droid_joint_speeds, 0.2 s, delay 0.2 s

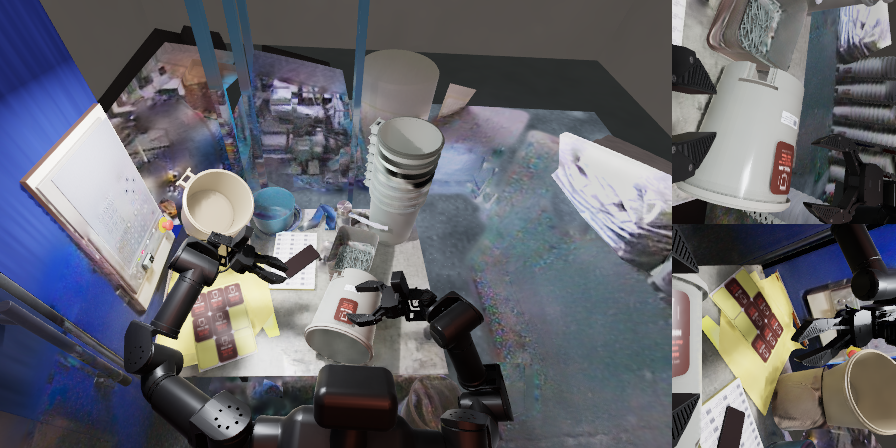R joints -27 -31 9 -133 -41 75 46, 412 2 274, 15 89 -43, 96 -23 -16, 103. L joints -66 61 -50 -85 40 30 -83, 498 223 280, 1 -81 -58, -99 -10 11, 36. Camera -82 36 1256, 64 2 -77, 6 -100 2

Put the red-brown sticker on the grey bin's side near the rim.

[0.14, -0.40, -0.23, 0.09, -0.27, -0.27, 0.12, 0.05, 0.00, 0.00, 0.00, 0.00, 0.00, 0.00, 0.00, 0.65]
